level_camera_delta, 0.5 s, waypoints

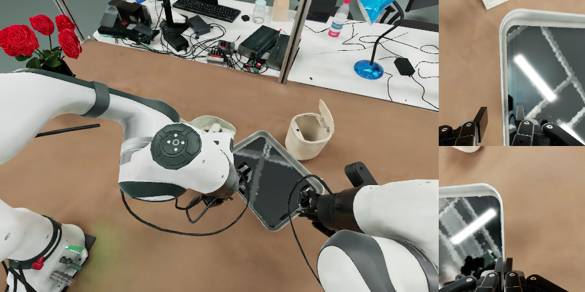R 206 593 196, -21 93 31, 54 38 -75, 6. L 40 595 253, 29 93 22, 75 -36 55, 34. Camera 798, 0 83 56, 100 0 0

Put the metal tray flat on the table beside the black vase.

R500500499500499500494 L509505498496500500501
